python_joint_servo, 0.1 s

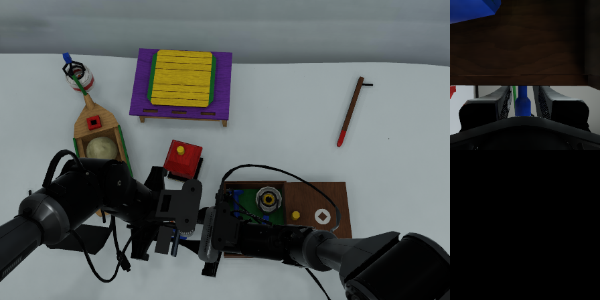R joints 34 137 -59 -50 -60 13, 278 106 69, 10 94 -33, -99 11 2, 33. L joints -23 106 -58 -23 45 89, 282 118 122, -4 -30 -95, 100 -10 -1, 29. Camera 163 18 791, 36 2 -93, 6 -100 0
right.servo_j([0.591, 2.396, -1.023, -0.875, -1.053, 0.220])
right.gripper.move(0.033)
left.servo_j([-0.397, 1.854, -1.018, -0.400, 0.785, 1.558])
left.gripper.move(0.029)

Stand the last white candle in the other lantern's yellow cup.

right.servo_j([0.608, 2.418, -1.059, -0.845, -1.021, 0.230])
right.gripper.move(0.034)
left.servo_j([-0.402, 1.873, -1.009, -0.417, 0.752, 1.584])
left.gripper.move(0.030)
